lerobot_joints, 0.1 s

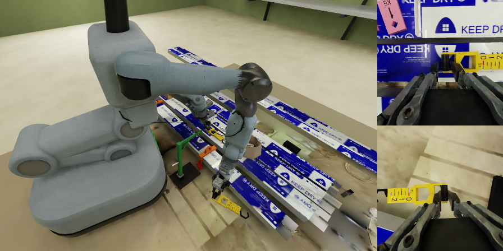R joints 22 69 -145 82 -55 29 1, 235 -390 72, -37 -22 -90, -54 84 2, 18. L joints 36 -70 37 -85 -98 12 -73, 430 51 91, 34 8 -94, 26 -97 1, 29. Camera -43 -671 973, 29 64 -71, 91 -41 0
{"right_j1.pos": 21.6, "right_j2.pos": 69.3, "right_j3.pos": -144.8, "right_j4.pos": 82.1, "right_j5.pos": -54.6, "right_j6.pos": 28.8, "right_j7.pos": 0.8, "right_grip.pos": 17, "left_j1.pos": 36.2, "left_j2.pos": -70.0, "left_j3.pos": 36.7, "left_j4.pos": -84.8, "left_j5.pos": -97.8, "left_j6.pos": 11.6, "left_j7.pos": -72.9, "left_grip.pos": 28}

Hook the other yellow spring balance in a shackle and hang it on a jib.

{"right_j1.pos": 21.6, "right_j2.pos": 69.3, "right_j3.pos": -144.8, "right_j4.pos": 82.1, "right_j5.pos": -54.6, "right_j6.pos": 28.8, "right_j7.pos": 0.8, "right_grip.pos": 0, "left_j1.pos": 36.0, "left_j2.pos": -70.3, "left_j3.pos": 36.7, "left_j4.pos": -84.1, "left_j5.pos": -97.8, "left_j6.pos": 11.7, "left_j7.pos": -72.6, "left_grip.pos": 0}
